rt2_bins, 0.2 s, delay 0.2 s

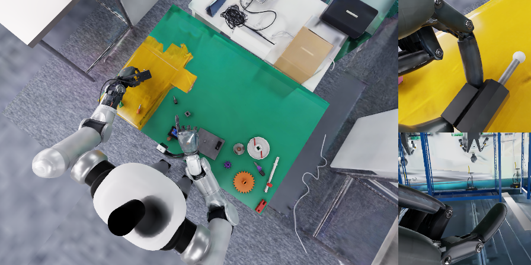R 360 81 300, 71 59 -39, 28 27 92, 98, tips 104 105 75, 61 168 147, 33 96 74, 11 104 76, -12 113 68. L 460 491 46, 24 -22 -95, -85 -51 -10, 27, tips 47 -127 88, 4 -134 148, -10 -96 73, -31 -98 75, -50 -97 68. Camera 291 -68 1117, 11 7 -99, 59 -80 1

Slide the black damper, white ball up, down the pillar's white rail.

0 128 128 128 128 128 128 18 128 128 128 128 128 128 128 128 128 128 128 128 128 128 128 131 123 131 125 125 128 209 128 128 128 128 128 128 128 128 128 128 128 128 128 128 128
